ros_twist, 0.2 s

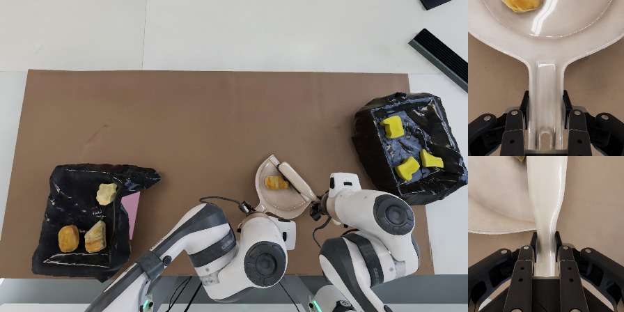R 416 -299 66, -1 -3 -100, 68 -74 1, 24. L 373 -79 87, 7 -8 -99, -75 -66 0, 36. Camera 474 6 761, 14 -2 -99, 0 -100 2

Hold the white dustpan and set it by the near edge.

right_twist: {linear: {x: 0.042, y: -0.047, z: 0.058}, angular: {x: 0.00, y: 0.00, z: 0.00}}
right_gripper: {position: 0.000}
left_twist: {linear: {x: -0.002, y: -0.001, z: 0.001}, angular: {x: -0.01, y: 0.00, z: 0.00}}
left_gripper: {position: 0.000}
